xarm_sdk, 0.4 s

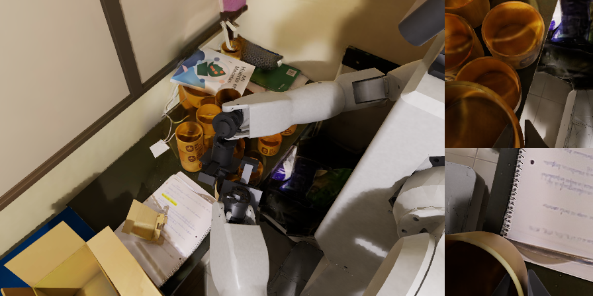R 429 53 145, -10 38 -92, 97 24 -1, 11. L 358 20 148, 25 -61 -75, -95 -32 -5, 8. Camera 134 404 974, 36 -46 -82, -79 -62 0
right.set_servo_cartesian([429.5, 52.8, 144.7, -179.4, -22.9, 103.7])
right.set_gripper_position(102)
left.set_servo_cartesian([358.5, 19.8, 147.7, -176.4, -41.1, -73.6])
left.set_gripper_position(78)

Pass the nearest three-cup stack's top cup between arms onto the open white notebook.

right.set_servo_cartesian([431.5, 52.6, 145.4, -179.8, -23.1, 103.9])
right.set_gripper_position(265)
left.set_servo_cartesian([358.9, 20.6, 147.0, -176.4, -40.8, -73.3])
left.set_gripper_position(0)
